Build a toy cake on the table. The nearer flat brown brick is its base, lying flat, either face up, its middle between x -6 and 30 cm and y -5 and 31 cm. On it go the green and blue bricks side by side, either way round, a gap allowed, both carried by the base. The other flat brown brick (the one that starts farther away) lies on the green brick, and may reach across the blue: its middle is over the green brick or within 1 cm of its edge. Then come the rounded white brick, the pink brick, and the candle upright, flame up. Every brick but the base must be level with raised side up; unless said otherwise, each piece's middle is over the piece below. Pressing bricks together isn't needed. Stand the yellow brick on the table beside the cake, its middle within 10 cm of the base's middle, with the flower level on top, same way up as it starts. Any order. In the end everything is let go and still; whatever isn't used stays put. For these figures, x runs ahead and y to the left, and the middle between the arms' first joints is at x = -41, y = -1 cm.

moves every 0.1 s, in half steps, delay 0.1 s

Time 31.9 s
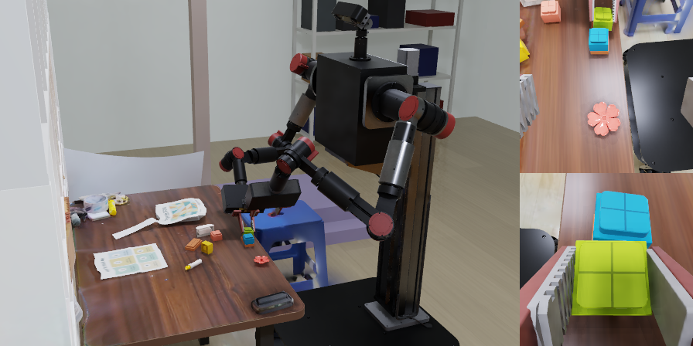C520 R487718704513566426405489473031e524681811 L500682664483573566597500524069e570658590

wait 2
R499500497
R498498495
R498498495
hold
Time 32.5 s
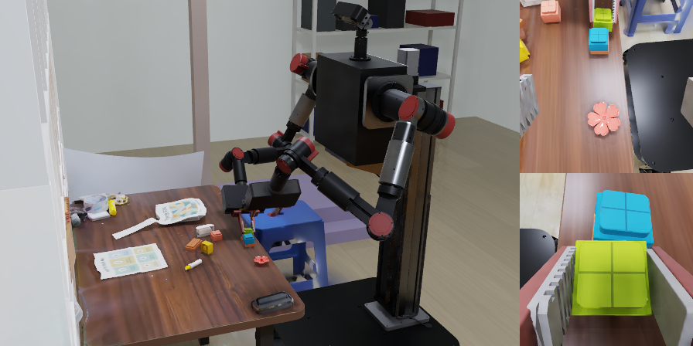C520 R487718704513566426405489473031e524681811 L500682664483573566597500524069e570658590

R497500497
R498502495
R496500494
R497500497
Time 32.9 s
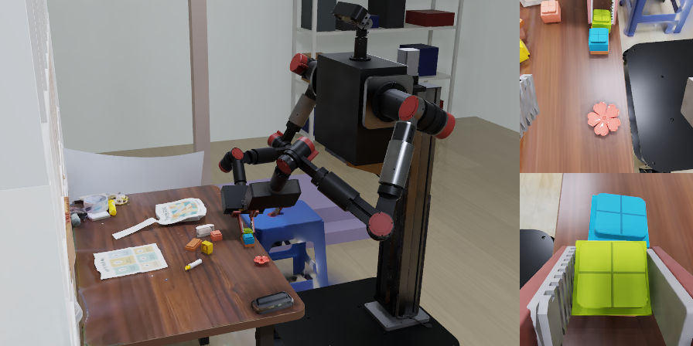C520 R486718703513566426404489473031e523681810 L500682664483573566597500524069e570658590

R497500497
R498502495
R499502496
hold
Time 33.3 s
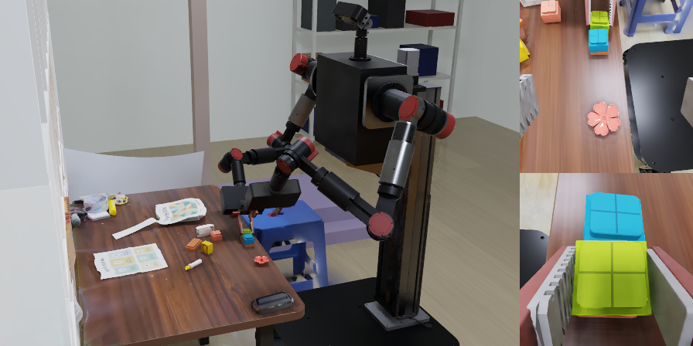C520 R486719702513566426404489473031e523681809 L500682664483573566597500524069e570658590

R501500498506500502490
R501500498508500503490
R501500498508500503490
R499502497508500503490
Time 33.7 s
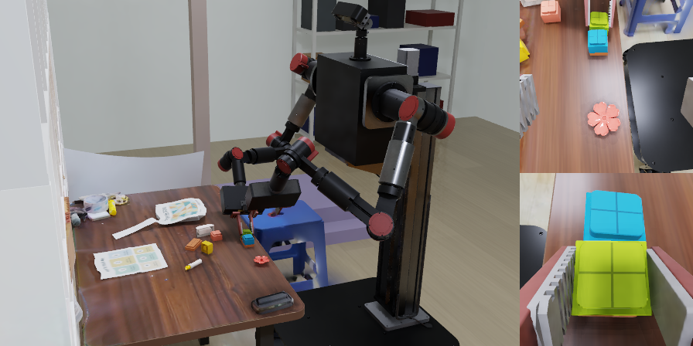C520 R486719702512569429405489472031e522680808 L500682664483573566597500524069e570658590

R499502497508500503490
R499502497504502499490
R498504499505502498490
R498504499505502498490
